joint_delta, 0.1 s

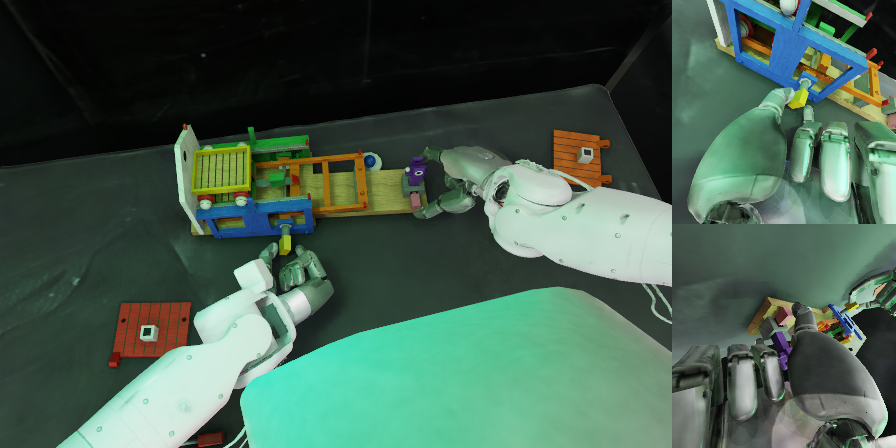R joints 78 -45 -20 79 -73 -17 -18, 535 -162 35, 13 40 -91, -96 28 -2, 75, tips -58 -53 201, -56 -142 201, -25 -78 97, -5 -81 92, 14 -86 82. L joints 36 -38 23 94 110 -10 20, 474 85 37, 97 -1 -24, -11 -92 -39, 29, tips -47 76 195, -46 114 196, -27 76 99, -5 78 94, 13 84 84. Camera 159 60 799, 41 -7 -91, -17 -98 0

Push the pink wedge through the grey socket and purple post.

R498505498494497500502503t500500500i500500500m500500500 L503504501493500497497499i500500500l500500500
